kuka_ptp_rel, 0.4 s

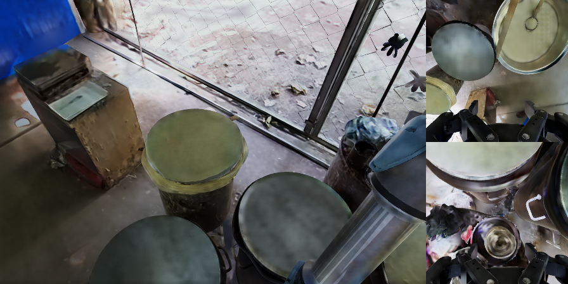R joints 11 -68 99 -121 -90 -45, 242 -798 89, 0 0 -100, 56 83 0, 88. L joints 71 -125 111 -104 -81 -16, 386 294 426, 49 0 -87, 1 100 1, 87. Camera 160 58 895, 54 -38 -75, -58 -82 0

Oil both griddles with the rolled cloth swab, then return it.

R: PTP_REL {A1 -0.01, A2 1.69, A3 1.25, A4 -2.95, A5 0.00, A6 -0.01}
L: GRIP(87.6)
